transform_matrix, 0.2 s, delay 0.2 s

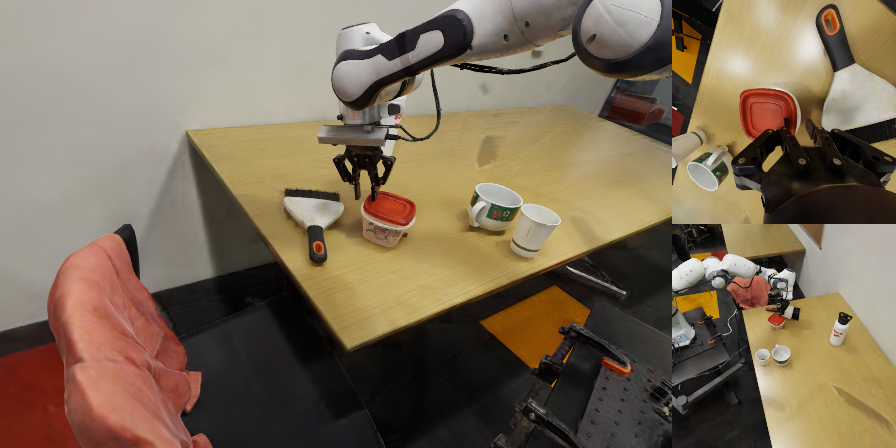R 680 -170 89, -26 -8 -96, 91 31 -27, 34. Camera 257 552 544, 47 -69 -55, -75 -64 16
matrix: -0.317 0.912 -0.260 0.680 0.948 0.307 -0.079 -0.170 0.008 -0.272 -0.962 0.089; gripper: 0.034

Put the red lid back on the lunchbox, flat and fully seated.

matrix: -0.315 0.911 -0.266 0.678 0.949 0.303 -0.084 -0.170 0.004 -0.279 -0.960 0.104; gripper: 0.038
